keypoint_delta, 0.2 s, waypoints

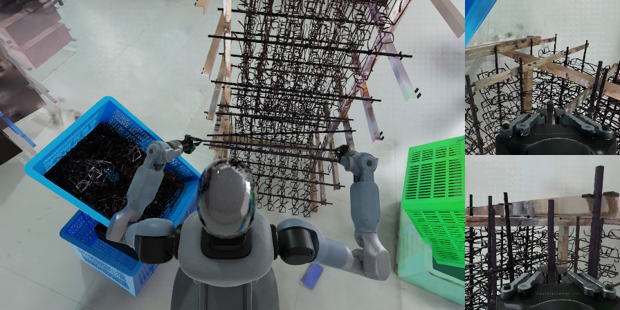R 546 977 708, 9 68 72, -5 73 -68, 13. L -144 980 759, 46 59 67, 6 -77 63, 13. Camera 1676, 2 82 57, 100 -2 0

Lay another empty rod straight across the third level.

R501504501499512489500493507 L500504501499510490501490507
